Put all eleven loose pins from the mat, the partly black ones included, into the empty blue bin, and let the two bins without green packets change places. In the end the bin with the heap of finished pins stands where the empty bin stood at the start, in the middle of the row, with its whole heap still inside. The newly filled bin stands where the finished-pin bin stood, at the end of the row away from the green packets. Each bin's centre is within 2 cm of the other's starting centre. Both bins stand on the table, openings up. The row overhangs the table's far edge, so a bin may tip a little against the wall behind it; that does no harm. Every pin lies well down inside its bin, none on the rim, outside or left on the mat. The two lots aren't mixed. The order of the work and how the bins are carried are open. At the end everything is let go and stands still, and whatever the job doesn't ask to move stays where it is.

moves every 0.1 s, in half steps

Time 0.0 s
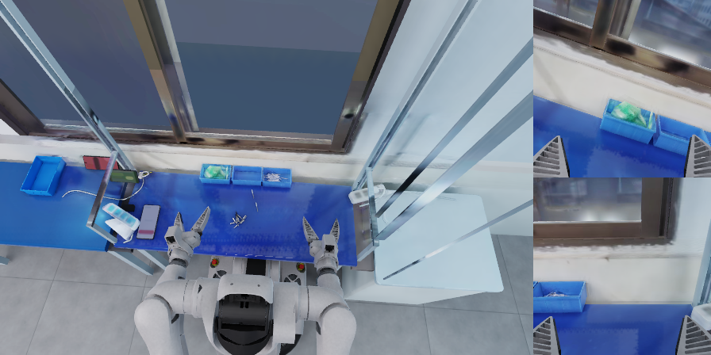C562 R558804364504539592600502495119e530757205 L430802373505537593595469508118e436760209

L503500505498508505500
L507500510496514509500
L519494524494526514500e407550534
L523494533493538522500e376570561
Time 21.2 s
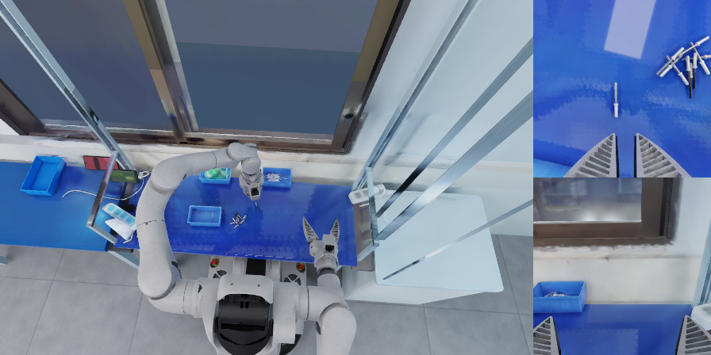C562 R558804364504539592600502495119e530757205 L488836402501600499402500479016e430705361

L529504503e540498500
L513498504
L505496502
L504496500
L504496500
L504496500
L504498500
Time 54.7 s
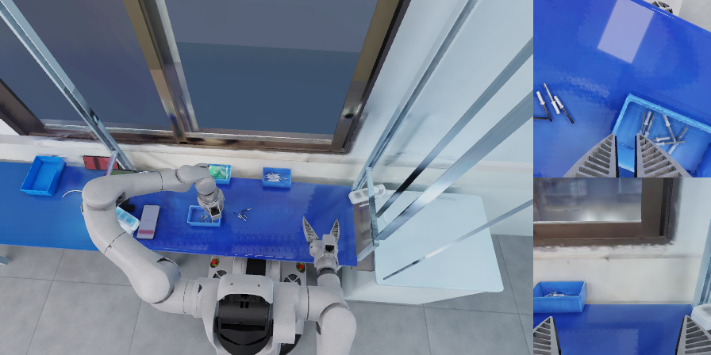C562 R558804364504539592600502495119e530757205 L450833381502600501409502458017e392696345

L598516529498444501500
L593520525498446501500
L572516518498458501500
L550514510498470501500
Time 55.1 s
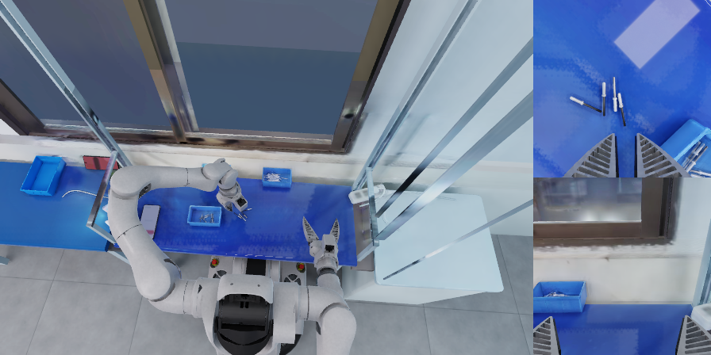C562 R558804364504539592600502495119e530757205 L467835387501600501429501430017e405699354

L526508503498486501500
L510504497
L504502496
L503500496
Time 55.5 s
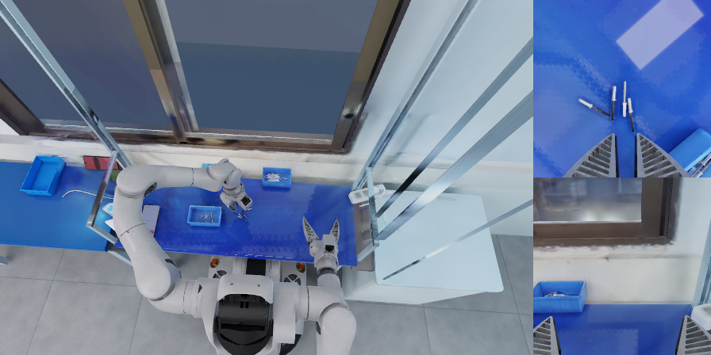C562 R558804364504539592600502495119e530757205 L469836388501600501431501427017e408701355

L503500496
L503498496
hold
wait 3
L504522494
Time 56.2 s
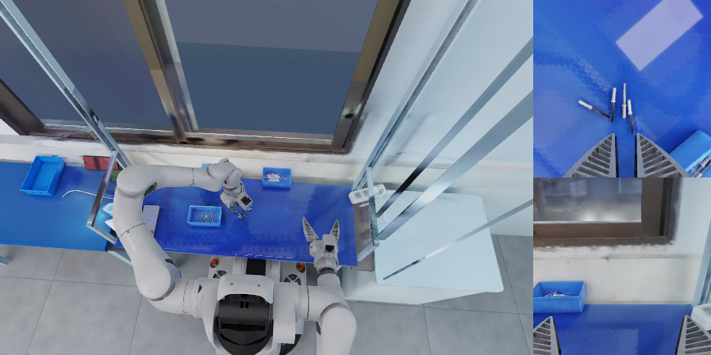C562 R558804364504539592600502495119e530757205 L470837387501600500432501427017e408701356

L509544487500504500500
L510558484
L510560484501504502500
L504552491
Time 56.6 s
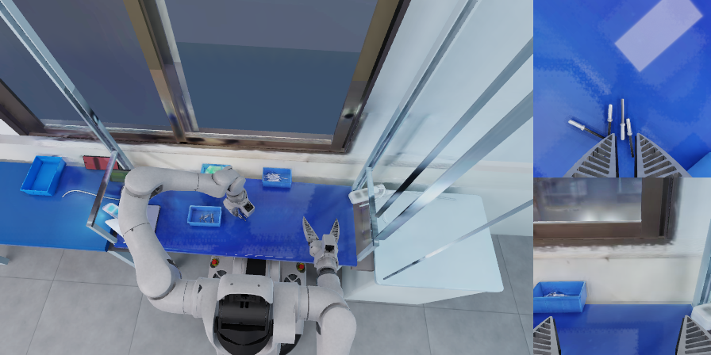C562 R558804364504539592600502495119e530757205 L472847384501600500430501428017e411707358

L501542497
L498530501
L498522501
L497514504
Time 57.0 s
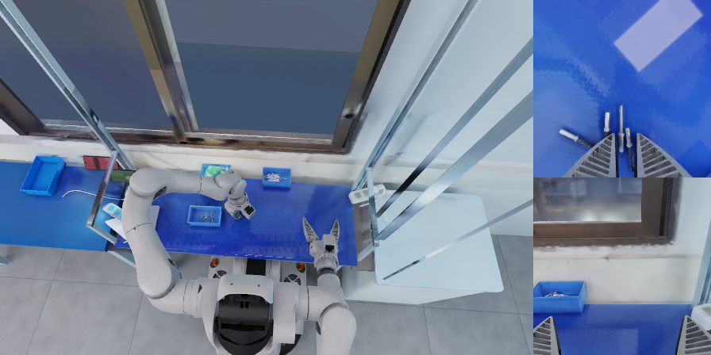C562 R558804364504539592600502495119e530757205 L472852384501600500430500428017e413710359

L497508504
L499506503500502500483
L499504503500502500483
L498504501500502500492
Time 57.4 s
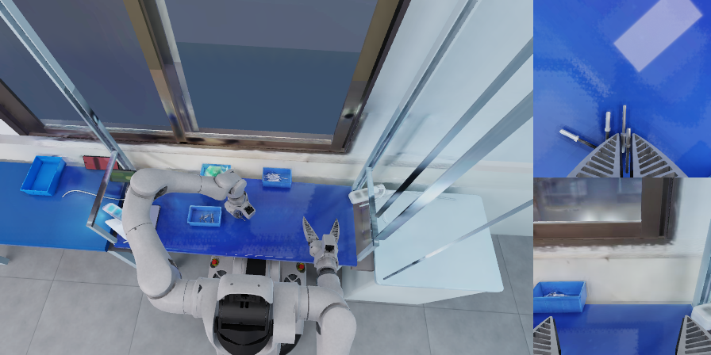C562 R558804364504539592600502495119e530757205 L472852384501600500430500429008e413710359

L498504501502502499492
L497504499502502499492
L498486501
L498468501
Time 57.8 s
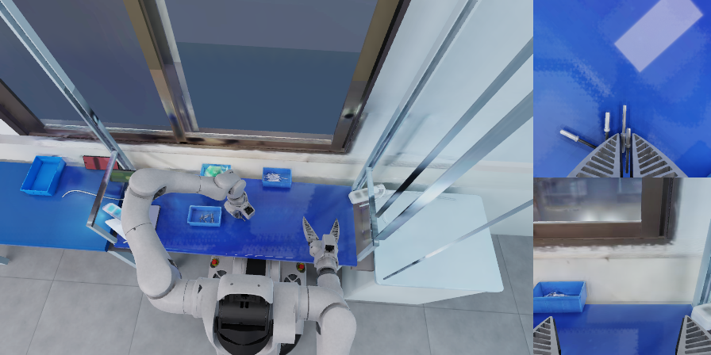C562 R558804364504539592600502495119e530757205 L472851384501600500429501429008e412709358

L482434500500498500492
L469410500500496500492
L439416504503492501492
L418432501503488501492
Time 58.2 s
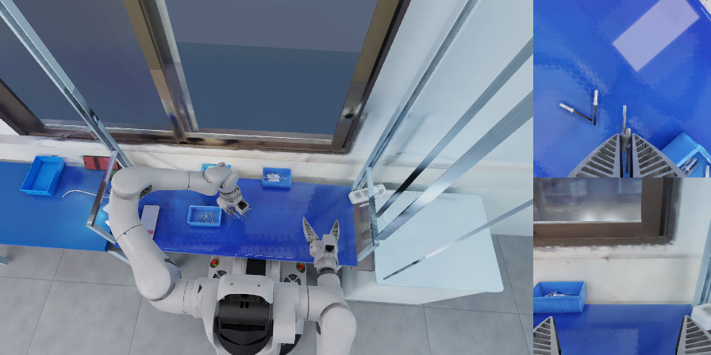C562 R558804364504539592600502495119e530757205 L464836383500600499432500426008e402700352

L394464495502484499492e405482441
L385486498504484498492e402498435
L380500489502484499492
L385498493502484499492
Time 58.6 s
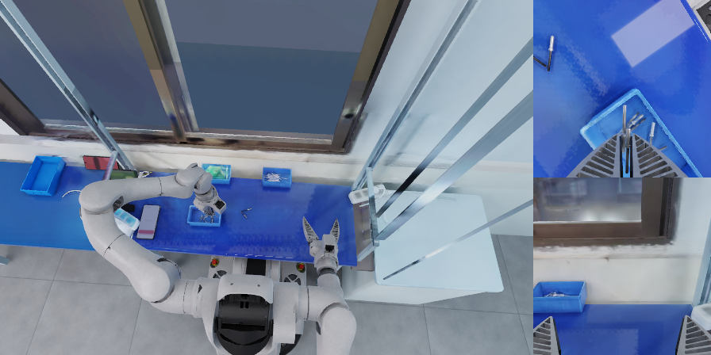C562 R558804364504539592600502495119e530757205 L440834380500600500441500419008e385699340

L409496497502488499492
L430496499502490499492
L464496500
L490496503
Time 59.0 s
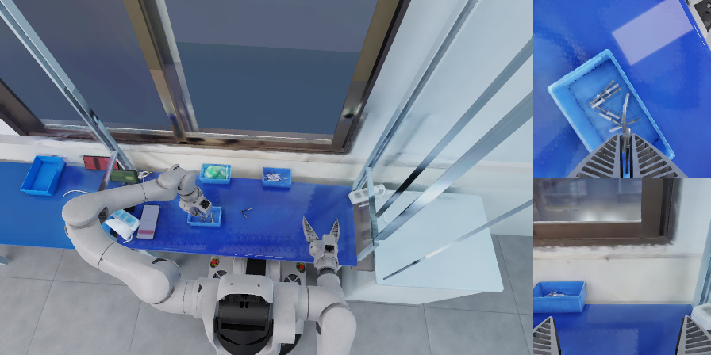C562 R558804364504539592600502495119e530757205 L429834380501600500446500416008e377700332

L497498504
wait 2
L499528503
L500556504
L500568500500498500492
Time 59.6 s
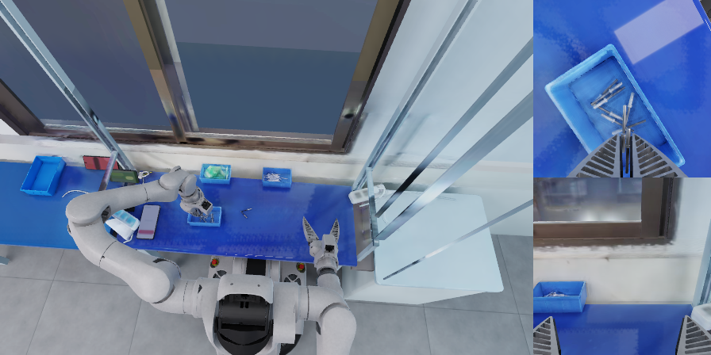C562 R558804364504539592600502495119e530757205 L429840381501600501446501416008e378702334

L500564500
L499538498498498501514
L499514498498500501510
L501502502500500500508
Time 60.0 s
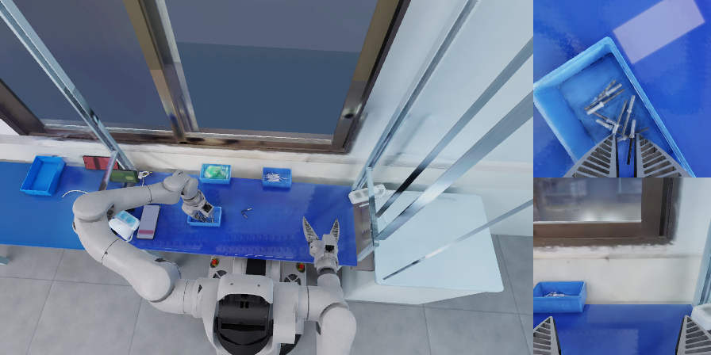C562 R558804364504539592600502495119e530757205 L428846381500600500446500416016e380705337

hold
hold
hold
L502474499
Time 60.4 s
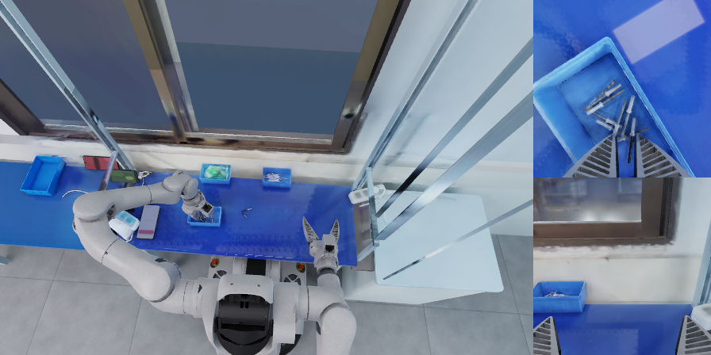C562 R558804364504539592600502495119e530757205 L428846381500600500446500416016e380704337

L503444501
L532432506502504499500
L560432512502508499500
L589464511500516500500
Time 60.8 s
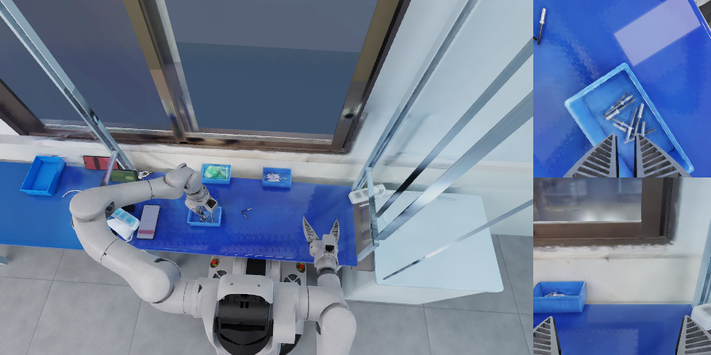C562 R558804364504539592600502495119e530757205 L437834382501600501443501418016e383700338

L610496514500520500500
L616514508498520501500
L615516507498520501500
L614516507499520503500
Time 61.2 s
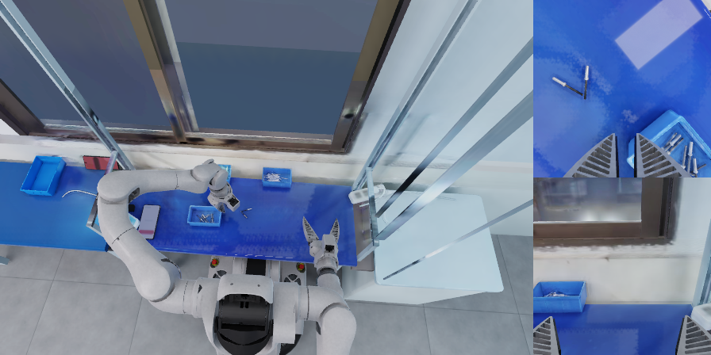C562 R558804364504539592600502495119e530757205 L460834386501600501432501426016e399699350

L611516507499520503500
L587512503498516501500
L560510499498512501500
L528506497
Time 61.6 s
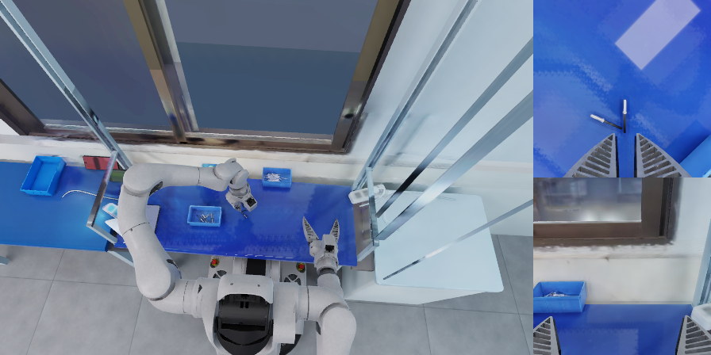C562 R558804364504539592600502495119e530757205 L476836387501600501426501433016e412701357

L508504494
L500502496
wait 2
L504522491
L512544483
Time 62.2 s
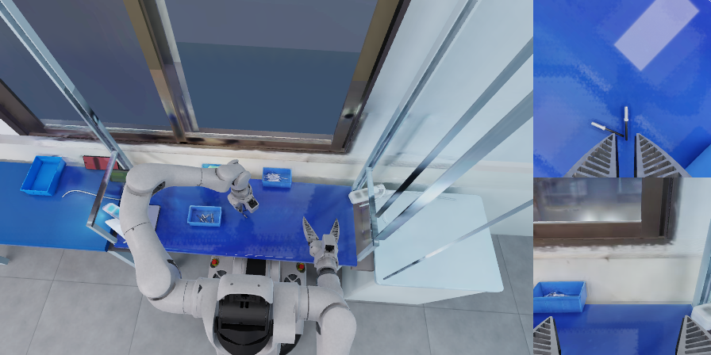C562 R558804364504539592600502495119e530757205 L478839386501600500425501434016e414703358

L512558480
L512560483
L504550491
L499542498
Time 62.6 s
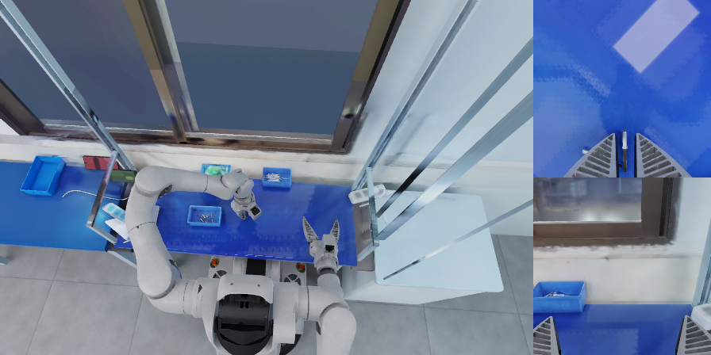C562 R558804364504539592600502495119e530757205 L480849383501600499425500433016e417709360

L497530504
L499520503
L499512503
L497508504
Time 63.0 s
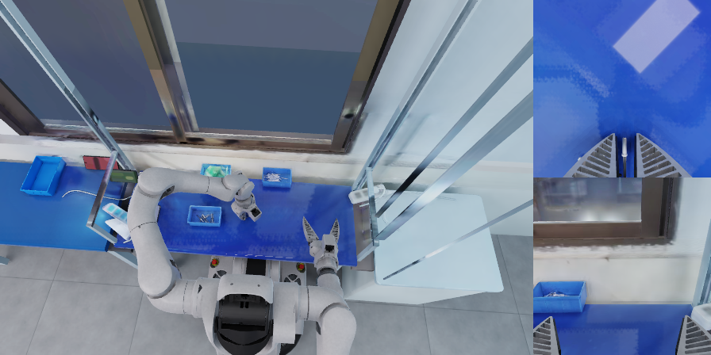C562 R558804364504539592600502495119e530757205 L480852382501600499425500433016e418712360

L498506505502500499484
L498504505502500499484
L496504504
L497500504
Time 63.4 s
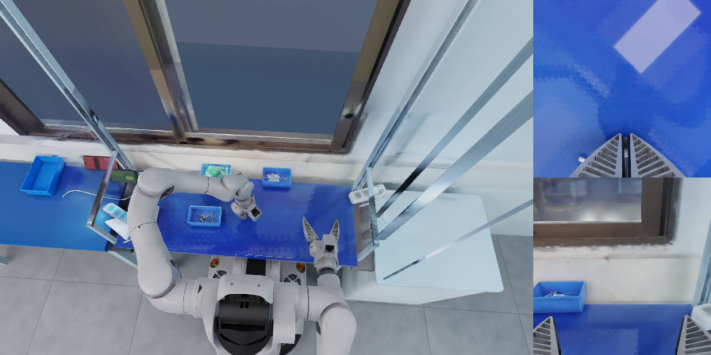C562 R558804364504539592600502495119e530757205 L480852383501600500426501433004e418711360

L496500502
L497492504
L497486504
L497472504
L497462504
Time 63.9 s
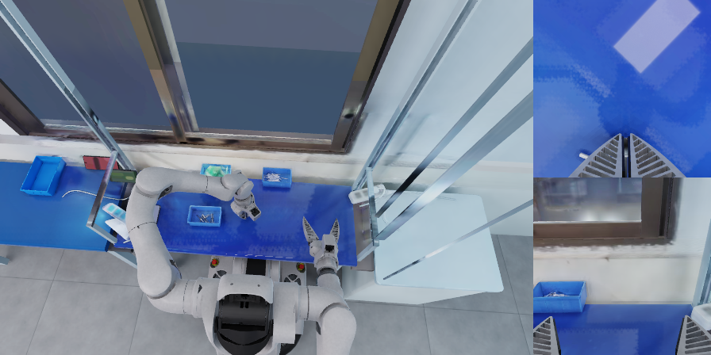C562 R558804364504539592600502495119e530757205 L480849382501600500425501434004e416709359

L481434503501510502496
L464412500501522502496
L434422502502540499496
L409442501504554498496
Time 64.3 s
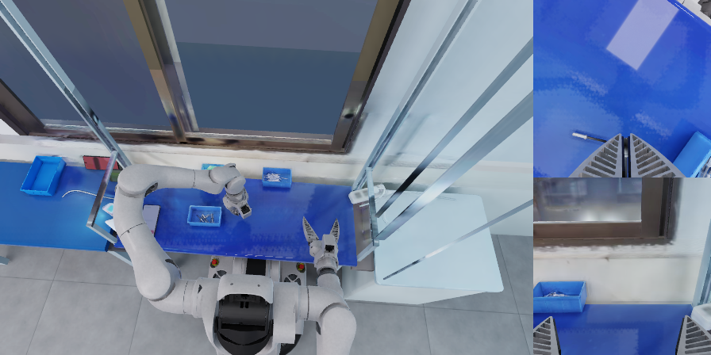C562 R558804364504539592600502495119e530757205 L470836381501600499413500451004e407699354

L392468494502562499496
L386486493502566499496
L383494490500568500496
L385496491499568498496
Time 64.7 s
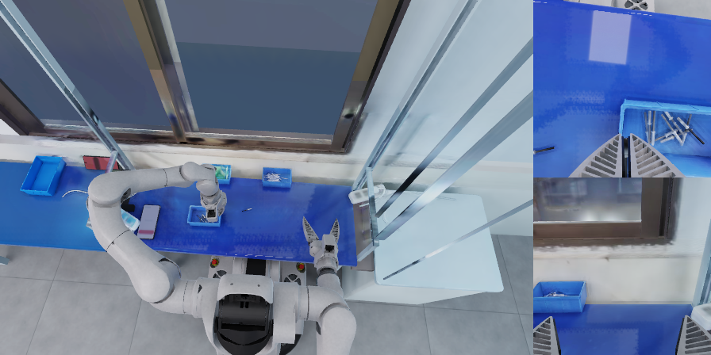C562 R558804364504539592600502495119e530757205 L446834379500600499400500499004e392696345

L407496493499554498496
L427496492500540500496
L461498498502520499496
L486498498e486506489
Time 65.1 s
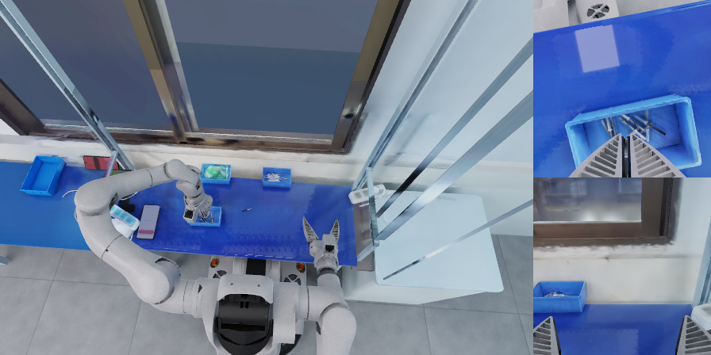C562 R558804364504539592600502495119e530757205 L434834378501600499403501522004e385696340

L496498502
hold
hold
hold
L498528501
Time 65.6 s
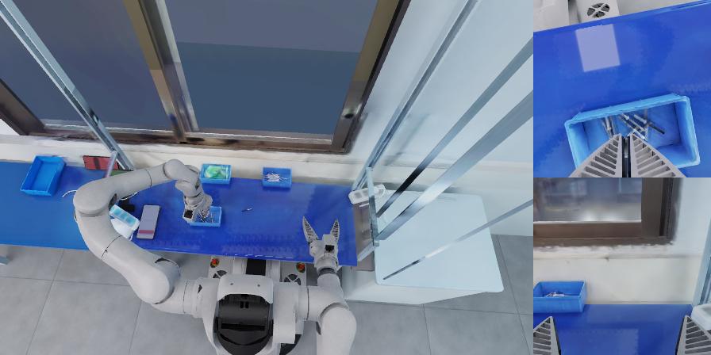C562 R558804364504539592600502495119e530757205 L434834378501600499403501523004e385697339

L498554501
L502564499
L502560499
L503536501500500500514
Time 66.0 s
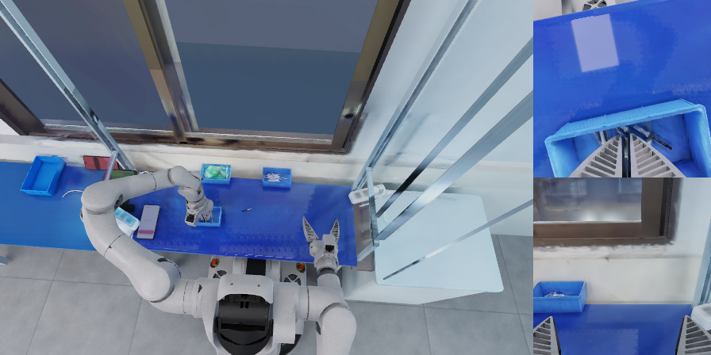C562 R558804364504539592600502495119e530757205 L434845377500600499403500523005e387702343

L503512501500500500510
L502500504500500500508
L503500505
L502500504
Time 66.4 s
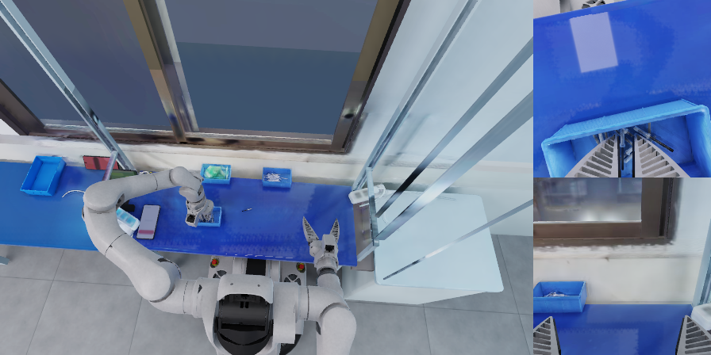C562 R558804364504539592600502495119e530757205 L434846378500600499403500523012e387702343

hold
L503474501
L501448502
L525434510500512500505e501474493
